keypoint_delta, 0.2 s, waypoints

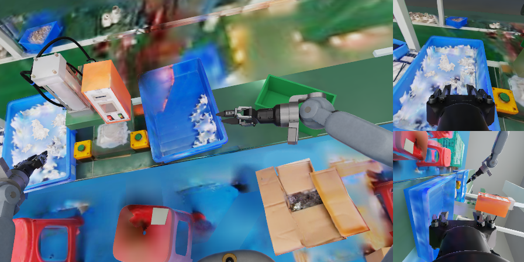R -17 781 418, -97 21 13, -22 -96 -14, 66. L -713 860 350, -23 67 71, 95 -1 32, 41. Camera 972, -12 90 43, 99 13 0

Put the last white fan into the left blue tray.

R500500500501505501499496499 L509463482504501501495499499
